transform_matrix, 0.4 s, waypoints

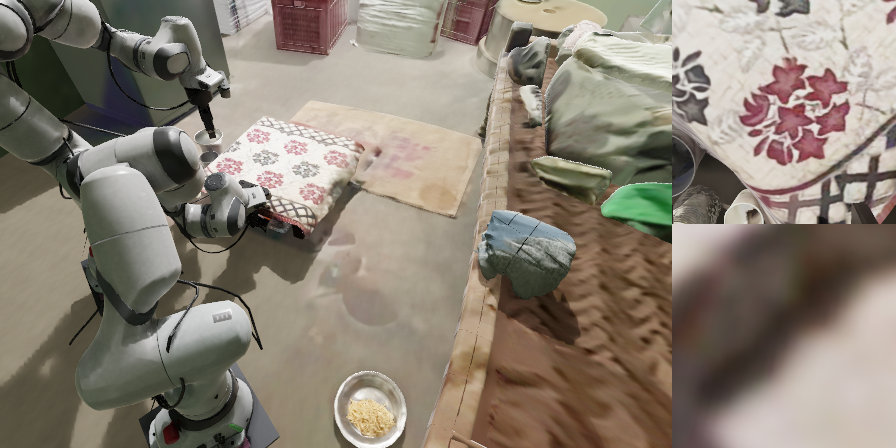R 376 233 21, 32 16 -93, 45 -89 0, 48. L 377 471 303, 1 0 -100, -29 -96 0, 86. Camera 73 -608 1008, 41 52 -75, 79 -62 0
right matrix: 0.834 0.449 0.322 0.376 0.418 -0.894 0.164 0.233 0.361 -0.002 -0.933 0.021; gripper: 0.048
left matrix: 0.958 -0.287 0.010 0.377 -0.287 -0.958 -0.004 0.471 0.011 0.001 -1.000 0.303; gripper: 0.086

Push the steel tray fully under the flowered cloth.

right matrix: 0.829 0.456 0.323 0.380 0.427 -0.890 0.159 0.233 0.360 0.006 -0.933 0.014; gripper: 0.049
left matrix: 0.960 -0.281 0.007 0.377 -0.281 -0.960 -0.003 0.471 0.008 0.000 -1.000 0.303
